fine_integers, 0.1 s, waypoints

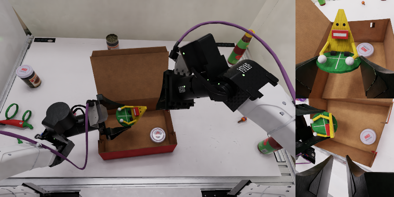R 253 -60 232, 35 50 -79, 21 -86 -46, 24. L 261 57 139, 30 -95 -4, -94 -29 -18, 76. Camera -1 5 702, 51 -4 -86, -2 -100 4
25346,-6002,23216,-25629,-1581,-5493,2430,26067,5676,13853,13899,-12271,15285,7596

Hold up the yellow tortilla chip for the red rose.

25414,-5919,23155,-25655,-1648,-5481,2425,26829,3357,15030,12705,-12179,15637,3516
